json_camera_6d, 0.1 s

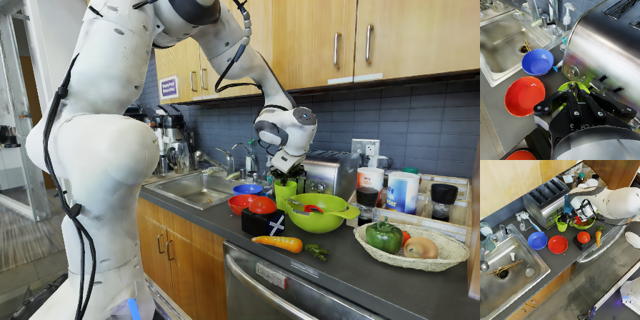R 173 80 920, -2 59 81, 100 -2 5, 13. Camera 382, -4 -98 -19
{"arm": {"position": [0.173, 0.080, 0.920], "rotation": [-0.047, -0.806, 0.590, 0.999, -0.024, 0.048], "gripper": 0.013}}

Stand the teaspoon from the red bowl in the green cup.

{"arm": {"position": [0.175, 0.082, 0.918], "rotation": [-0.071, -0.806, 0.587, 0.997, -0.052, 0.049], "gripper": 0.000}}
